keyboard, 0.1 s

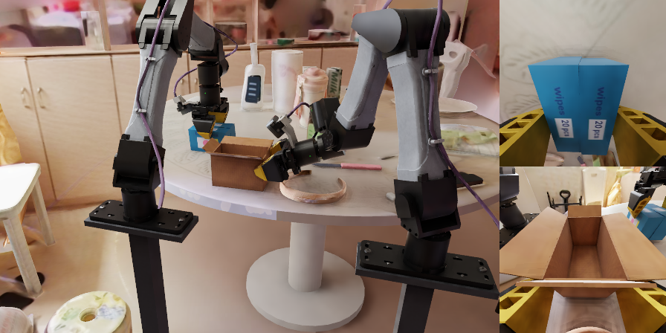R 32 375 860, -91 36 21, 23 0 97, 72. L -107 372 1092, 2 100 3, 34 -4 94, 66. Camera 430, 0 41 91, 100 0 0

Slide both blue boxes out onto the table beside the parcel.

R> x39 L> x40
